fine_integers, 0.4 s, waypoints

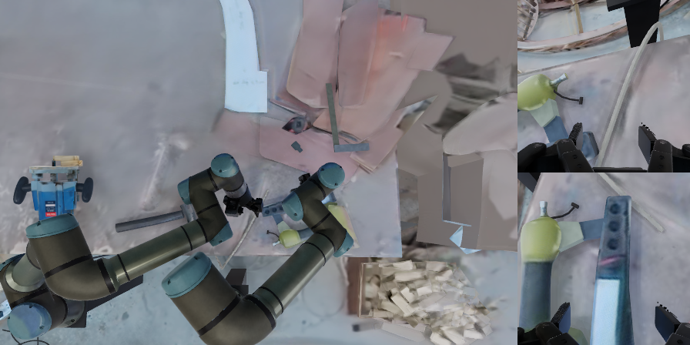R 403 -593 103, -15 12 -98, 94 31 -11, 87. L 352 -386 95, -43 -22 -87, 9 95 -29, 62. Camera 315 -424 1397, 14 0 -99, 1 -100 0
40271,-59301,10321,-17355,-23840,-104,8704,35231,-38602,9472,-2067,-26791,3653,6180

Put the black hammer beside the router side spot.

40281,-59326,10345,-17362,-23793,-131,8759,35196,-26983,9278,-8696,-27726,3224,6235
